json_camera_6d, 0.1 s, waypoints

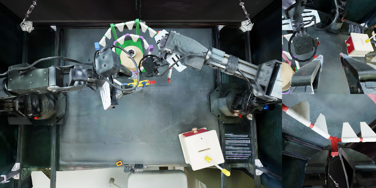R 133 -158 649, 22 -7 97, -55 -83 7, 12. L -13 -33 490, 86 0 51, 20 92 -34, 31. Camera 857, 2 -9 -100
{"right": {"position": [0.133, -0.158, 0.649], "rotation": [-0.804, 0.553, 0.218, -0.553, -0.830, 0.067], "gripper": 0.012}, "left": {"position": [-0.013, -0.033, 0.490], "rotation": [0.468, -0.395, -0.791, 0.203, 0.919, -0.339], "gripper": 0.031}}

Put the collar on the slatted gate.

{"right": {"position": [0.134, -0.158, 0.649], "rotation": [-0.804, 0.553, 0.217, -0.553, -0.830, 0.067], "gripper": 0.000}, "left": {"position": [0.005, 0.017, 0.531], "rotation": [0.547, -0.397, -0.737, 0.188, 0.916, -0.353], "gripper": 0.032}}
